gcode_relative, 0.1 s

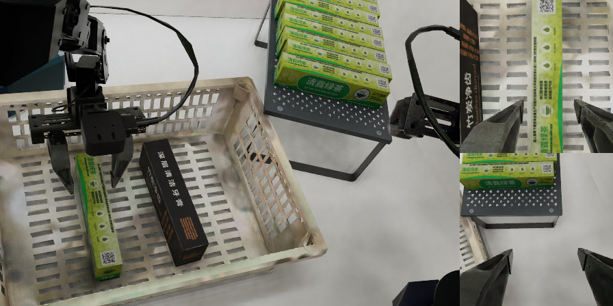R 221 -245 267, 59 -17 -79, -27 -96 0, 69. L 278 158 65, -44 -6 -90, -14 99 0, 52. Camera -118 201 713, 54 -31 -78, -18 -95 26

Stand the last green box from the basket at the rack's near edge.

T2 G91 G1 X-0.6 Y-0.1 Z-4.5 A0.0 B0.0 C0.0 S51.8
